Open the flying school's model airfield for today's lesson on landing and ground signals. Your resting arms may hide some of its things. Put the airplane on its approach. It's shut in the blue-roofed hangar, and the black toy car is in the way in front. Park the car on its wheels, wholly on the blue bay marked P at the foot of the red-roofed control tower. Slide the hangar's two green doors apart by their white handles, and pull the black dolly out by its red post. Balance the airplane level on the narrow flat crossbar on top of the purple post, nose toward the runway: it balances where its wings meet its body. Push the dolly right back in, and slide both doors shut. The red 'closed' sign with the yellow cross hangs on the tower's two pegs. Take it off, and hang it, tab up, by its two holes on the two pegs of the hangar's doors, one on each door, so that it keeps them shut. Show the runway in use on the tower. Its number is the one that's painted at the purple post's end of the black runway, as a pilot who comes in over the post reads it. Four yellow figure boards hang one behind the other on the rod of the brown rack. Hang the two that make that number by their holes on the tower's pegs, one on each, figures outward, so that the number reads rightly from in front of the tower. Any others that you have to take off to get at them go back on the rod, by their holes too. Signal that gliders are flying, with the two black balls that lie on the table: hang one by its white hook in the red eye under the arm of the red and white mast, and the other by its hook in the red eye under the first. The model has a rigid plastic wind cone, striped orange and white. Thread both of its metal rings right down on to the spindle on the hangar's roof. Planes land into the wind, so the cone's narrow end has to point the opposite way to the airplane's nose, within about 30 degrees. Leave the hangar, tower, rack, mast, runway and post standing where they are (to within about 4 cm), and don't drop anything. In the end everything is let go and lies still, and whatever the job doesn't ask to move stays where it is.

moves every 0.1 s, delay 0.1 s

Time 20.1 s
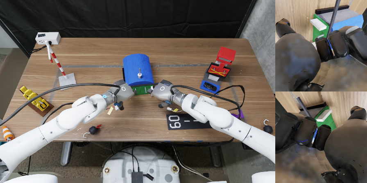C557 R526695365515591539555526420065e622634270 L487695362485594531556482581078e398631265

R497513523 L498513519
R503508517 L493508512
R509503510 L489502505
R519500506 L479500500
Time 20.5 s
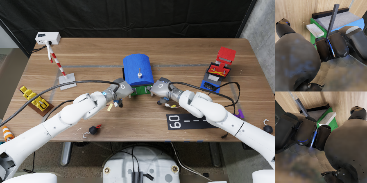C557 R525700371514591539555526420065e618636273 L485699367485594531556482581078e399632267

R527500505 L472500499
R533500506 L468502497
R533500505 L468502497
R528500504 L472502498
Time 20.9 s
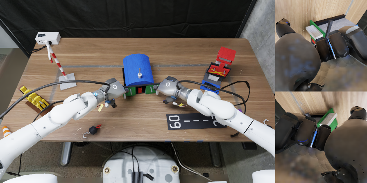C557 R535700373514591540555526421065e622632272 L476699367486594531556481581078e395627265

R524501504 L477502498
R517501503 L484502498
R513501502 L487502499
R507500501 L492501499
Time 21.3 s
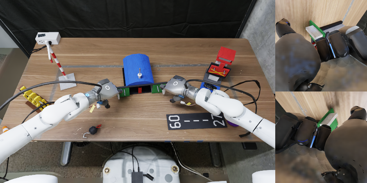C557 R542700374514591540555526421065e625628271 L469699366486594531556481581078e392622262

R504500501 L495501500
R503500501 L498501500
R503501501
R503501501
R503500501
R503500501
R503501501
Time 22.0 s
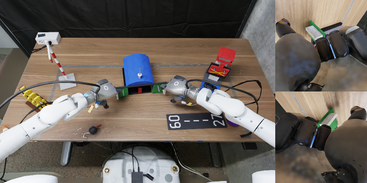C557 R543700374514591540555526421065e626628271 L467699366485594531556482581078e392622262

hold
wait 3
R498499498500499499500 L505500499
R495497496 L511500498500499499500
R496491486 L512493488500499499496
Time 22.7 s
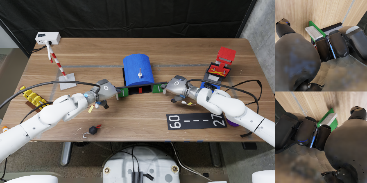C557 R543700374515591540555526421065e626627270 L468699366485594531555482581078e392621262

R496485478 L511487477
R496486478 L513481474504505504500
R494489481 L518478476509509507500
R494494489 L529476480514514511491e499501492
